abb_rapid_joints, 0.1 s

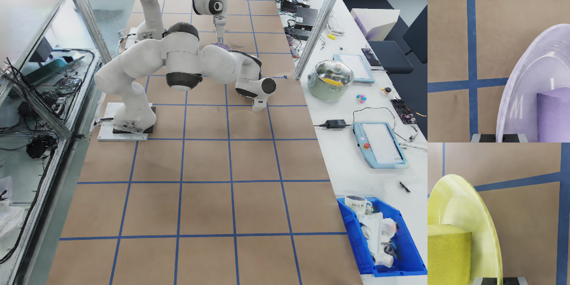R joints -36 51 44 -110 10 148 32, 613 -233 81, -1 61 -79, 2 -79 -61, 4. L joints -1 20 -13 -142 -60 154 90, 433 237 72, -2 -46 -89, -2 -89 46, 5. Camera 335 -1138 1010, 4 53 -85, 100 -3 3
T_ROB_R: MoveAbsJ [-36.1,50.8,44.0,-110.2,9.6,147.8,32.3], vmax, fine, tool0;
T_ROB_R: g_MoveTo 3.8;
T_ROB_L: MoveAbsJ [-1.4,20.0,-12.6,-141.6,-60.4,153.9,90.4], vmax, fine, tool0;
T_ROB_L: g_MoveTo 4.6;

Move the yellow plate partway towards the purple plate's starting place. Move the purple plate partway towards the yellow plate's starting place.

T_ROB_R: MoveAbsJ [-31.6,54.8,44.2,-106.0,10.6,150.0,34.6], vmax, fine, tool0;
T_ROB_R: g_MoveTo 0.0;
T_ROB_L: MoveAbsJ [-4.4,20.0,-15.3,-141.2,-63.5,157.2,87.3], vmax, fine, tool0;
T_ROB_L: g_MoveTo 0.0;
